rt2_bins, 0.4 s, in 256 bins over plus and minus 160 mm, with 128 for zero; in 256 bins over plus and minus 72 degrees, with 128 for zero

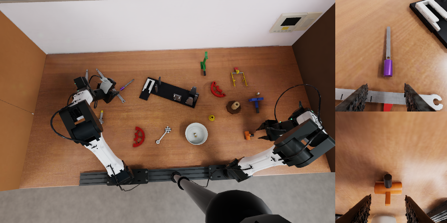R 178 -431 52, -1 39 -92, -100 -2 1, 36. L 471 329 39, 51 -58 -64, -74 -67 2, 39. Camera 29 56 949, 31 -2 -95, -5 -100 0

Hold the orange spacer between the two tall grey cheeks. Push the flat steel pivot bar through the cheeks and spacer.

0 128 128 128 128 128 128 145 128 128 128 128 128 128 141
